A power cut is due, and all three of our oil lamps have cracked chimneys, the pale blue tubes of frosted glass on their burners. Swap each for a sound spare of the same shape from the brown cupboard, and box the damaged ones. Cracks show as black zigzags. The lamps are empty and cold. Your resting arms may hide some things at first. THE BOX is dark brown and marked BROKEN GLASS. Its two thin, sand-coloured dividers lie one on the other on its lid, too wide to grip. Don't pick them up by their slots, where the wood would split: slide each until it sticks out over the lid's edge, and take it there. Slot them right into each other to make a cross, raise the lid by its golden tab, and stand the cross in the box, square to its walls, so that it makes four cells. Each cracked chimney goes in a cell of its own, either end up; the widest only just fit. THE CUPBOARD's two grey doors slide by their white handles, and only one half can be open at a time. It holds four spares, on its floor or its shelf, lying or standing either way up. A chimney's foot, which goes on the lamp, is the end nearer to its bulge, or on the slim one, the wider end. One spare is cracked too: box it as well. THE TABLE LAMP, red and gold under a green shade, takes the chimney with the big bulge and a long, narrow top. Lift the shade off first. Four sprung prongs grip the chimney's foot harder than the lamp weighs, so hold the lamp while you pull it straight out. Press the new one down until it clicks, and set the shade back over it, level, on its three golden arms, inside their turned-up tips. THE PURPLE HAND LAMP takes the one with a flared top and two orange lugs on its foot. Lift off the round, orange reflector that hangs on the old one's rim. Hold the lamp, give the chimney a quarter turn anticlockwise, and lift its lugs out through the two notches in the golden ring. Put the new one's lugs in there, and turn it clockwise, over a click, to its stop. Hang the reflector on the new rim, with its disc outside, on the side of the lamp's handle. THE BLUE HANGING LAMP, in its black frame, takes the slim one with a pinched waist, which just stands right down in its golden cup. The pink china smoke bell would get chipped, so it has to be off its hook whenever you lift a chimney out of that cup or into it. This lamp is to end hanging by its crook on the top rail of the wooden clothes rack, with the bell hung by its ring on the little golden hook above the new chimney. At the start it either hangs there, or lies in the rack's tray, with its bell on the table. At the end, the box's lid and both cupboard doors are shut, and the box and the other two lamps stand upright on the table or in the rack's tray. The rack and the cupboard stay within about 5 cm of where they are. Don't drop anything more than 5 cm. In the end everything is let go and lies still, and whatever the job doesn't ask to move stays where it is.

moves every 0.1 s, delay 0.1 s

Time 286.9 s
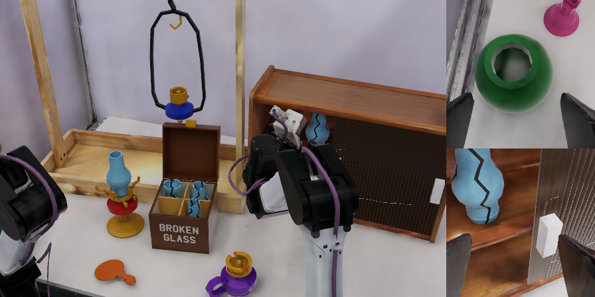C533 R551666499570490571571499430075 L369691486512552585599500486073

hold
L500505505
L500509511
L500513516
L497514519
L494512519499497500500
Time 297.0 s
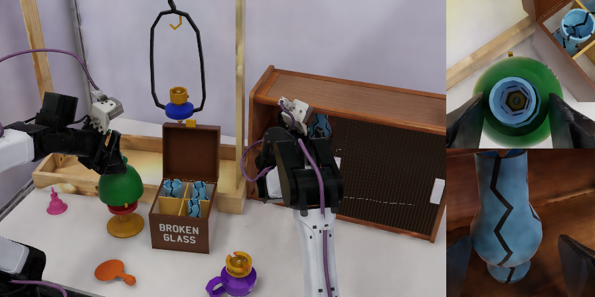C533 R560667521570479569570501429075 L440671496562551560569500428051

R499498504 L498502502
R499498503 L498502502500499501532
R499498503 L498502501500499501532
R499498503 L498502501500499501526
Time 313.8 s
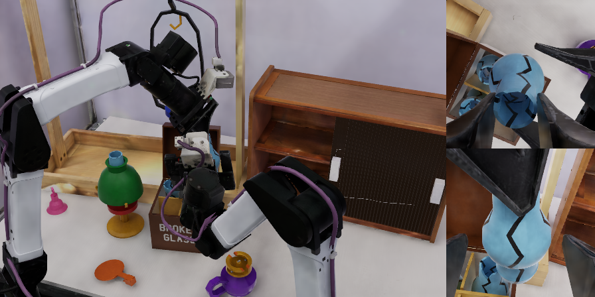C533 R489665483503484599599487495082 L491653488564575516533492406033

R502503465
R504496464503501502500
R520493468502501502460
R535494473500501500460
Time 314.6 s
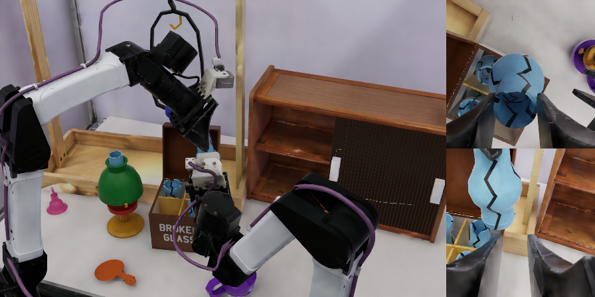C533 R501666467504486599599485494000 L492653488564575516533492406033

R544514501494499497500 L492500499500496502490
R540512508495498498500 L484501497500493503490
R540515513494498497500 L477502496500490505490
R525515509494497497500 L478502496500491504490
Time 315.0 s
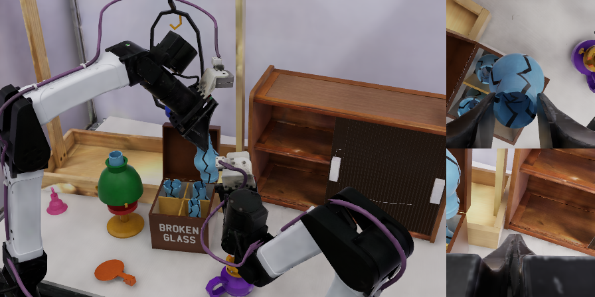C533 R517667470508490599598483490000 L489653487563576518536492407033

R521514511494497499500 L472501495501489505490
R522513515495498500500 L469503495501487506490
R531512520495499501500 L464506494501484507490
R527507517497500502500 L470505496501487506490
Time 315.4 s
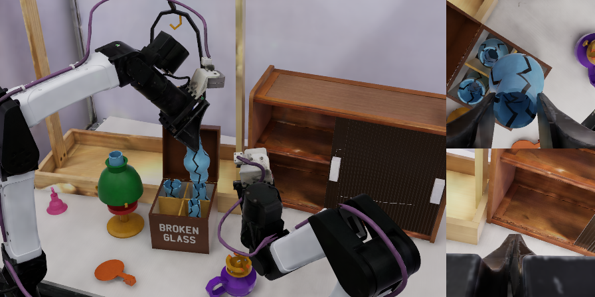C533 R527670474511495599598482488000 L482652486558578524545494411033

R522506518497499503500 L471505496501487506490
R522504520497499504500 L472506497501487506490
R530504525497500504500 L469509496501486507490
R525503520498501504500 L474509496500488507490
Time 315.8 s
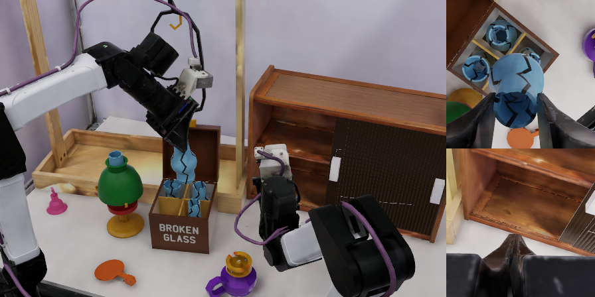C533 R537672479515500599597483485000 L476652485553579530553496416033

R523505518498499504500 L477508497501490506490
R524506517497499505500 L481509497501491505490
R534506519497500506500 L480512497500491506490
R528504516498501505500 L483510497500493505490
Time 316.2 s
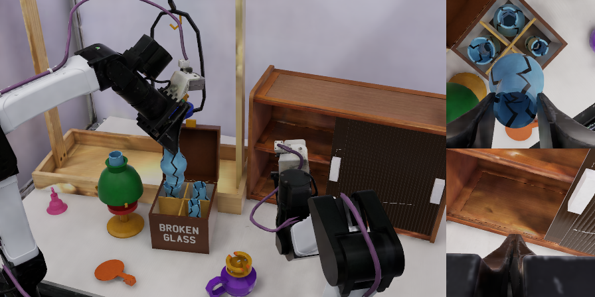C533 R545675482517504598598485483000 L472653484549581532558497419033

R526505513498500506500 L487511498501494504490
R527506512497499507500 L490514498501496503490
R536506513497500508500 L491518499501496503490
R531504510498501506500 L494513501502497502490
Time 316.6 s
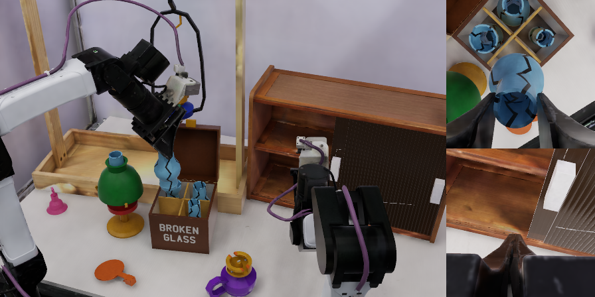C533 R556677485521509597597490480000 L470656483546583532560497420033

R528503508498499507500 L497510503503497501490
R528501506498497507500 L498510503503497500490
R534498507499498507500 L498511503503497500490
R537495507499498506500 L497509503503497500490
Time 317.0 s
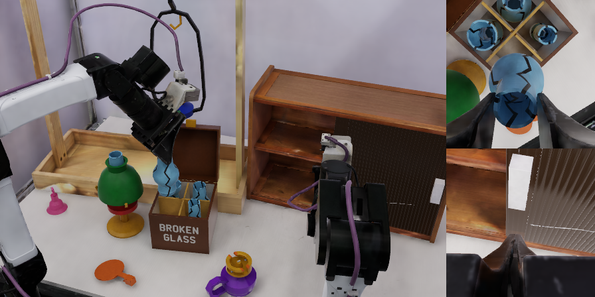C533 R569679485524514596597495477000 L469659483546583532561498421033

R530495509499496506500 L498505503503498500490
R516496517500495504500 L498503503503498500490
R506498525501495503500 L498502503503498500490
R498501529501496502500 L497502502503498500490
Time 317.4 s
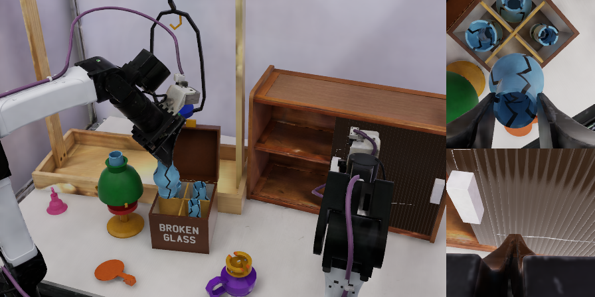C533 R576678489522517596597498478000 L470660483546582533561498421033

R496502529501497502500 L497503502503498501490
R495497521503498501500 L497502502502498501490
R496493514503498500500 L498501502
R493493510503499500500
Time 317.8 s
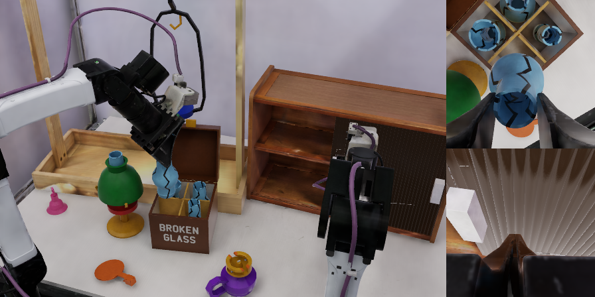C533 R575680494520519596598499480000 L469660483545582535562499421033

R490491512504499500500
R483492515504499500500
R480493517503500500500
R477493519503501500500
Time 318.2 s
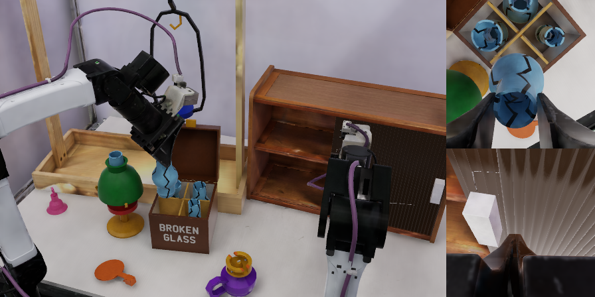C533 R570680496518518597598500482000 L469660484545582536562500422033

R476492521504501500500
R472492521504500501500
R467493522504499501500
R464492522504498501500
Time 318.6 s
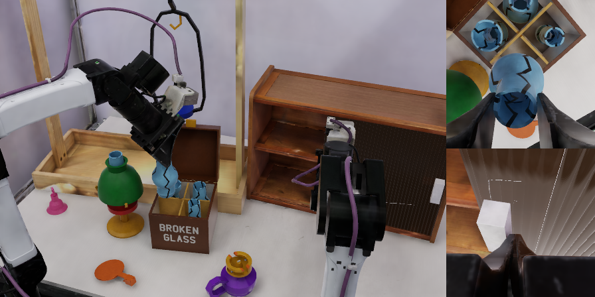C533 R561680502519518596598498481000 L469660484545582536563500422033

R463492522504498501500
R463492521504497501500
R464492521504497502500
R463492521504497502500
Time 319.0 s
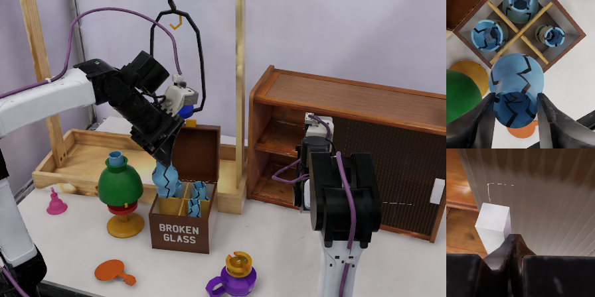C533 R550680506517518597599498483000 L469660484545582536563500422033

R463492521504497502500
R462492521503497502500
R461492520503497502500
R462492520503497502500
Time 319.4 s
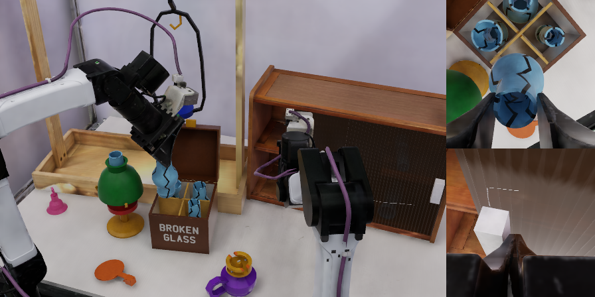C533 R539680511514518597599498486000 L469660484545582536563500422033

R462493520504497502500
R465493518504497502500
R467493516503498502500
R472494513503499502500
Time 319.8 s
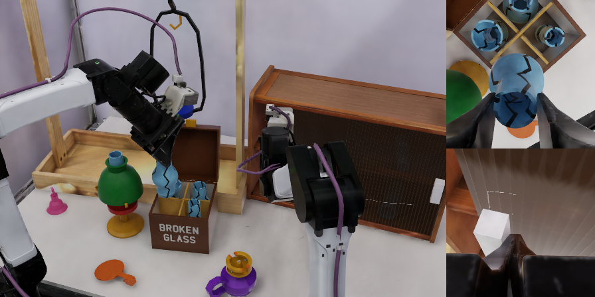C533 R531680515512518598599498488000 L469660484545582536563500422033

R474494512503499502500
R476494510503499502500
R476494510503499502500
R481494508503499502500
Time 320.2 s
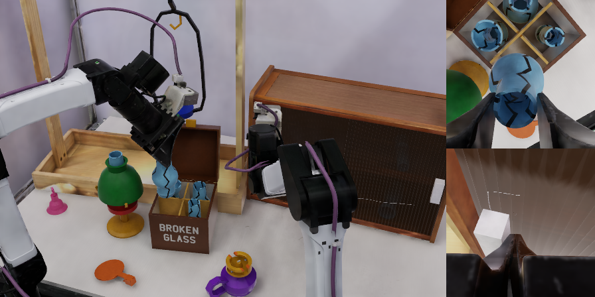C533 R525679517513518598599498487000 L469660484545582536563500422033

R486494507503499502500
R489494506503498502500
R489494506503497503500
R490493496504497503500
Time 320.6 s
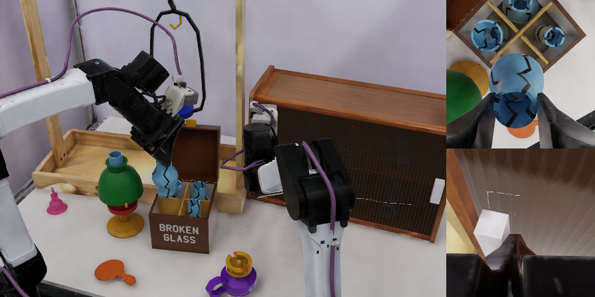C533 R525679517514518597599497486000 L469660484545582536563500422033

R492492488504497503500
R494492482503497502500
R494491482503497502500
R497485483504498502500
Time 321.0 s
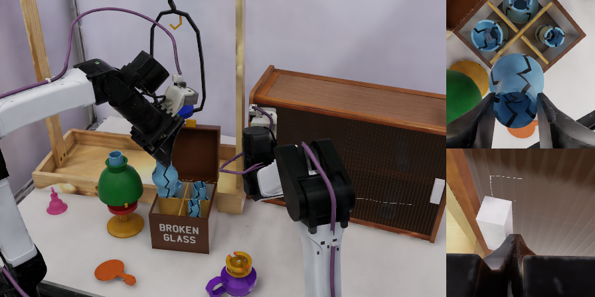C533 R523681514513519597599498488000 L469660484545582536563500422033

R500483485505498502500
R501486484505499502500
R502487485504499502500
R502487487504499502500
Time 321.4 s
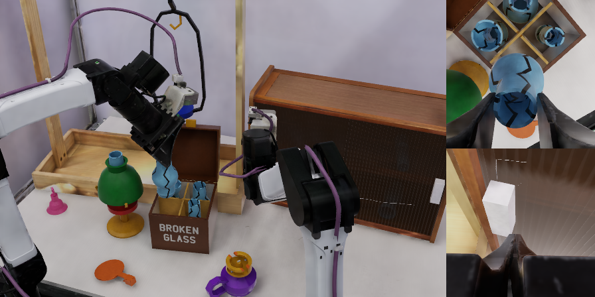C533 R523680510512519597599498489000 L469660484545582536563500422033

R502486487504500502500
R503487486504500501500
R503489488504500501500
R503491491504500501500
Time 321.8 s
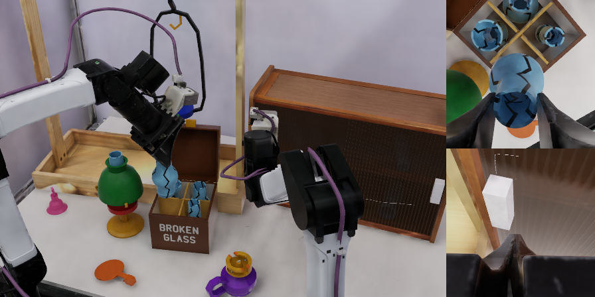C533 R523679508511519598599499489000 L469660484545582536563500422033

R503491494504500501500
R503491495504500501500
R502490495504500501500
R502490495504500501500
